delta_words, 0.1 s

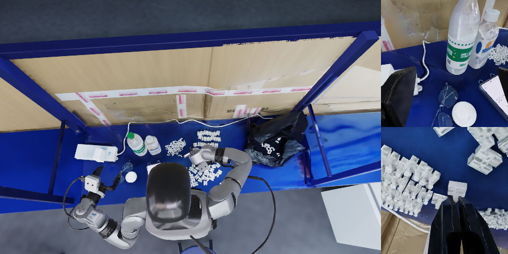R 19 996 304, -4 90 43, -87 18 -46, 4. L -334 844 174, 30 29 91, 95 -4 -30, 80. Camera 1026, 0 91 40, 100 0 0

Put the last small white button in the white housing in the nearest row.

R down 4 near 2 tipnear 1 close 4 L right 0
